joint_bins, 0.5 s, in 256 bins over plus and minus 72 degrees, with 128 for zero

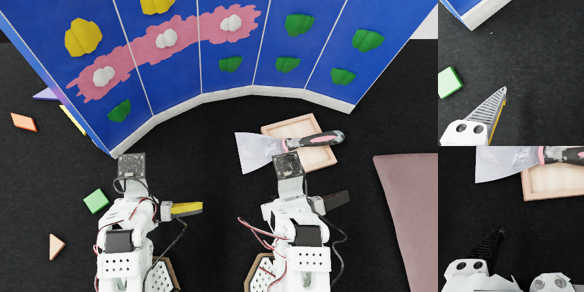R joints 2 -100 90 71 -72, 125 -131 47, 50 -1 -87, 19 -98 12, 110. L joints -8 -105 91 72 -88, 127 110 45, 55 3 -84, 3 -100 -2, 110. Camera -12 3 573, 42 -3 -91, -1 -100 2

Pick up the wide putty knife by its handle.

131 195 109 87 109 101 123 138 112 128 128 91
